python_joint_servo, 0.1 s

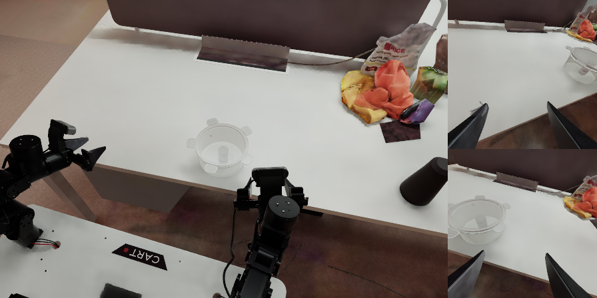R joints -6 31 13 -2 -20 -13, 272 -284 149, 92 22 -33, 26 -96 10, 81. L joints -9 36 8 8 11 -8, 266 228 115, 87 -34 -36, -28 -94 20, 80. Camera -138 -290 832, 56 17 -81, 29 -96 0
right.servo_j([-0.106, 0.542, 0.231, -0.027, -0.348, -0.232])
right.gripper.move(0.081)
left.servo_j([-0.164, 0.628, 0.142, 0.132, 0.185, -0.139])
left.gripper.move(0.080)

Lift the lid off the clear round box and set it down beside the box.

right.servo_j([-0.115, 0.874, 0.484, -0.208, -0.504, -0.512])
right.gripper.move(0.071)
left.servo_j([-0.299, 0.986, 0.368, 0.166, 0.259, 0.048])
left.gripper.move(0.071)
